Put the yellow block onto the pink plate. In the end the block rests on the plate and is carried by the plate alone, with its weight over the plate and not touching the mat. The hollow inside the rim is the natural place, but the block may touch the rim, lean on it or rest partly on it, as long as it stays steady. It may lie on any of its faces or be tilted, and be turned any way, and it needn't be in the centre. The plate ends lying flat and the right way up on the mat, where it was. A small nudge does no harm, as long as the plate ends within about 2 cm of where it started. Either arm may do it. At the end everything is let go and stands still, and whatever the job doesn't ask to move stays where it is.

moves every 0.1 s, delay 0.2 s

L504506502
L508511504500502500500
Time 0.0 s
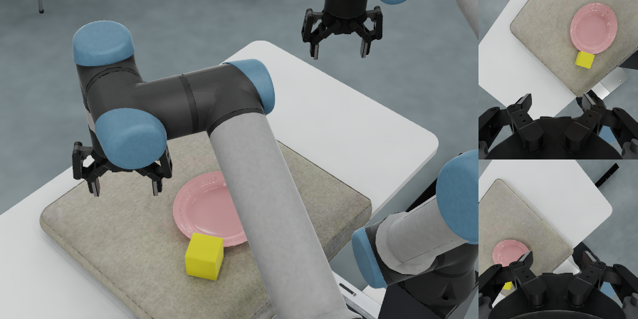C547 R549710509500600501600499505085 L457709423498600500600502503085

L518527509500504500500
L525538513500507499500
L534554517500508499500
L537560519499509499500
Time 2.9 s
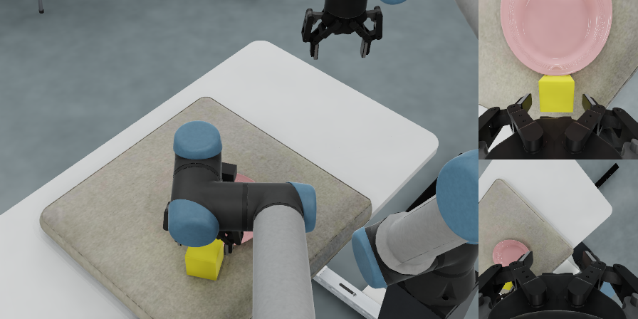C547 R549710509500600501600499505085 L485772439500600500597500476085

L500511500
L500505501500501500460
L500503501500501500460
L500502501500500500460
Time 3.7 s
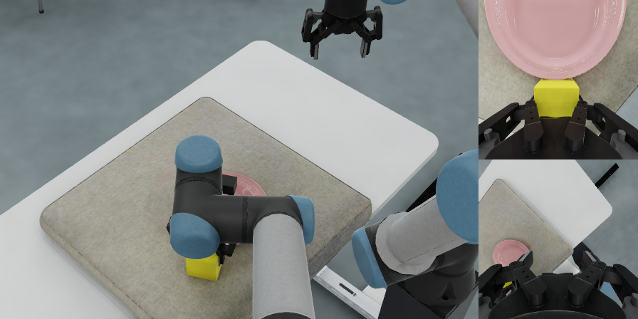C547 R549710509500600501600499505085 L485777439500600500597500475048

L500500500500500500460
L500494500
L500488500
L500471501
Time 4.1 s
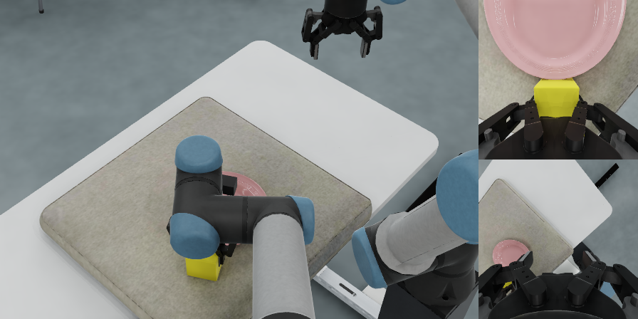C547 R549710509500600501600499505085 L485777439500600500597500475048

L500459501
L504452515
L507455528
L512472548
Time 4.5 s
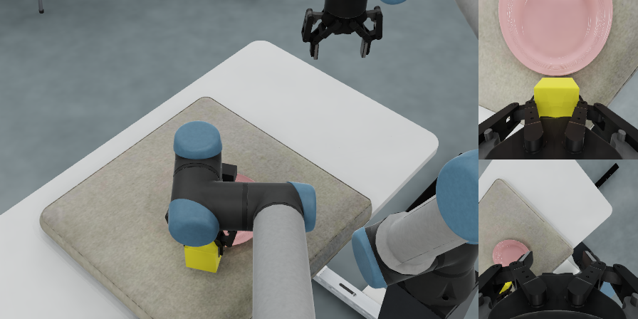C547 R549710509500600501600499505085 L485765440500600499597500475048

L514488556
L515507558
L514513554
L511519540
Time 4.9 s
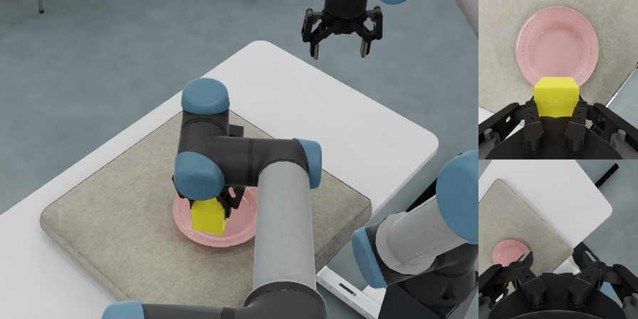C547 R549710509500600501600499505085 L488759455500600500597500475048

L508520530
L504517516
L502513510
L501505504
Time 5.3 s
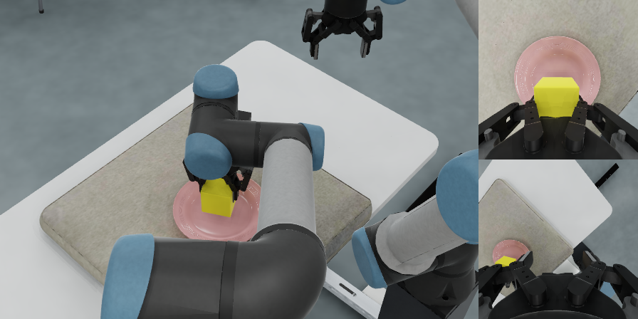C547 R549710509500600501600499505085 L491765469500600500597500475048

L501502502
hold
hold
L501507500
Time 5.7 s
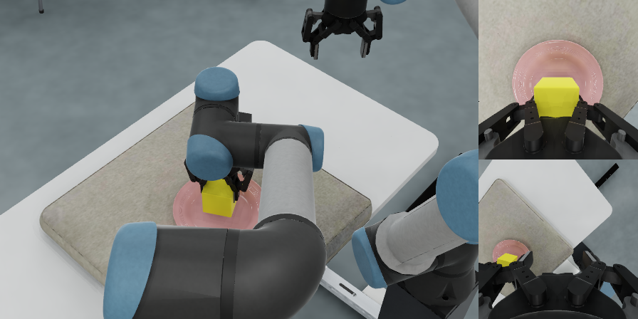C547 R549710509500600501600499505085 L492768471500600500597500475048

L500514500
L500518500
L500517500
L500513500
L500510500
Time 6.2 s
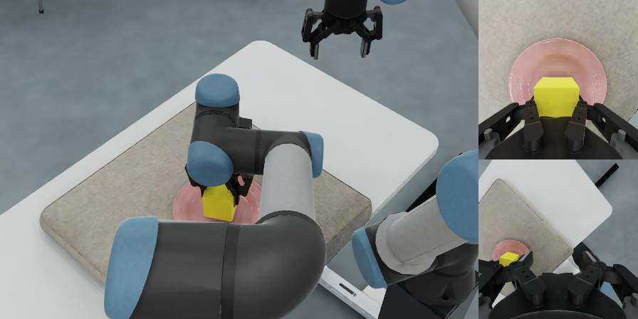C547 R549710509500600501600499505085 L492772471500600500597500475048

L500505500
L500503499
hold
hold
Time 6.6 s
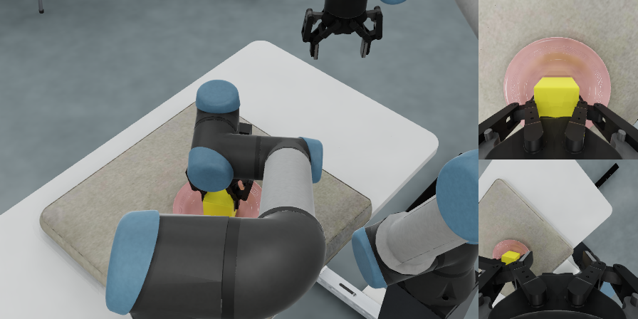C547 R549710509500600501600499505085 L492775471500600500597500475048

hold
hold
L500499500500500500537
L500499500500500500537
L500493500500500500537
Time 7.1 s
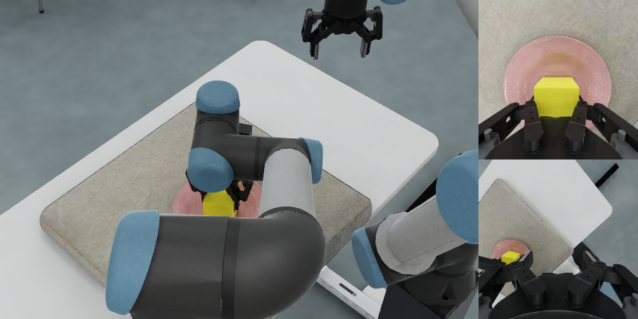C547 R549710509500600501600499505085 L492775471500600500597500475048

L500486501500500500531
L500471501500500500520
L500460501501500500508
L500456501
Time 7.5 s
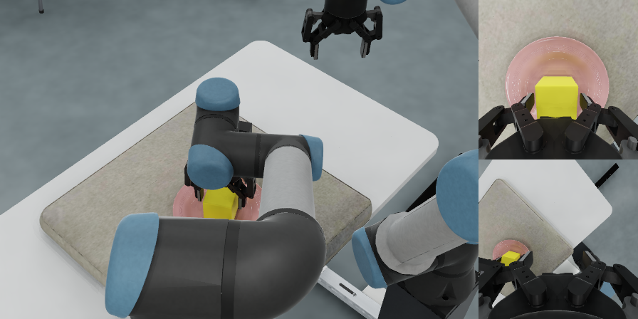C547 R549710509500600501600499505085 L492772470500600499597500475085

L500459501
L500471501
L500480501
L500491501
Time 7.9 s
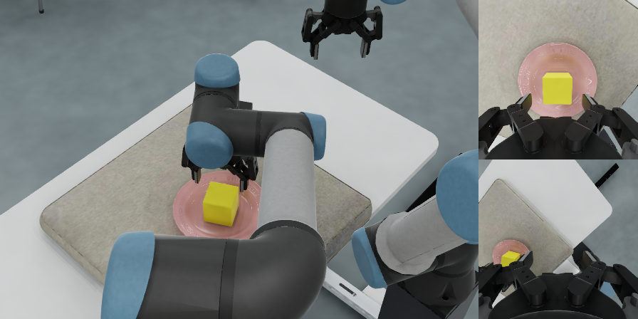C547 R549710509500600501600499505085 L492758471500600500597500475085

L500494501
L500497500
L500497500
L500498501
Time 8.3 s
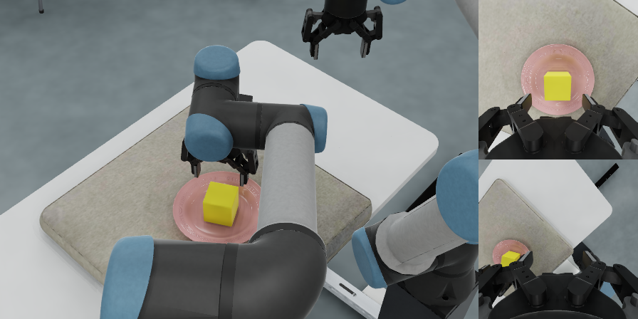C547 R549710509500600501600499505085 L492756471500600500597500475085

hold
hold
hold
hold
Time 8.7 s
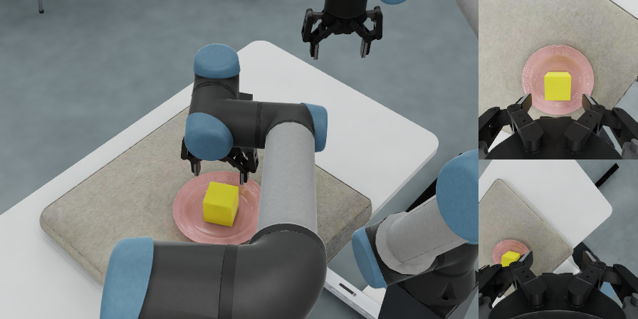C547 R549710509500600501600499505085 L492755471500600500597500475085

hold
hold
hold
hold
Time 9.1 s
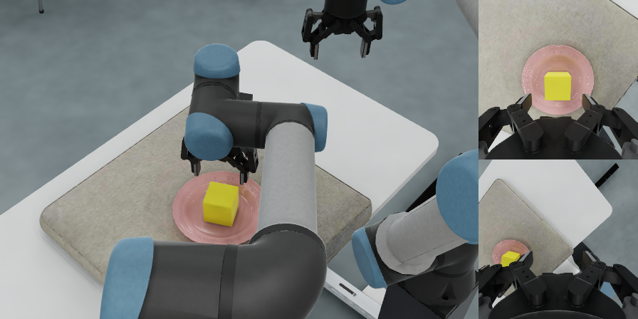C547 R549710509500600501600499505085 L492755471500600500597500475085

hold
hold
hold
hold
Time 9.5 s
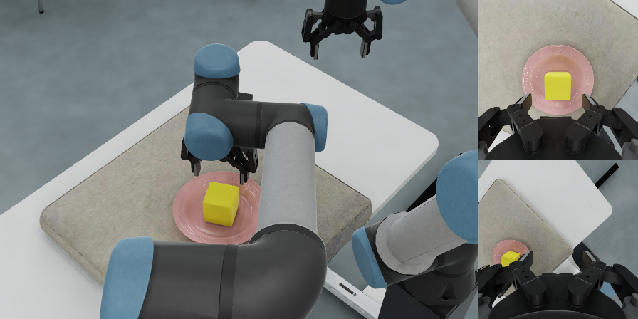C547 R549710509500600501600499505085 L492755471500600500597500475085

hold
hold
hold
hold
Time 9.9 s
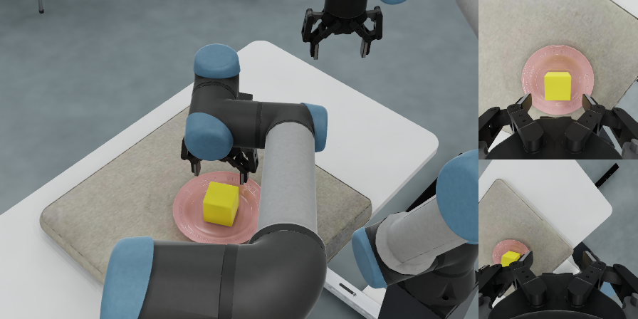C547 R549710509500600501600499505085 L492755471500600500597500475085

done
